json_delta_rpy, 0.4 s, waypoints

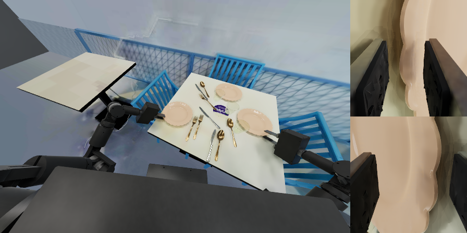R 462 -538 32, 79 22 -57, -55 -15 -82, 37. L 536 139 24, 32 -70 -64, 27 -58 77, 18. Base. Head 6 54. Camera 152 8 603, 56 6 -82, 10 -99 0

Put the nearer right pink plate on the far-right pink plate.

{"right": {"position": {"x": 7.3, "y": 2.9, "z": -0.9}, "rotation": {"roll": 0.1, "pitch": 0.1, "yaw": 0.1}, "grip": 0.41}, "left": {"position": {"x": 1.5, "y": -5.6, "z": -3.3}, "rotation": {"roll": 0.0, "pitch": 0.2, "yaw": 0.0}}, "head": {"pan": 0.0, "tilt": -0.1}}
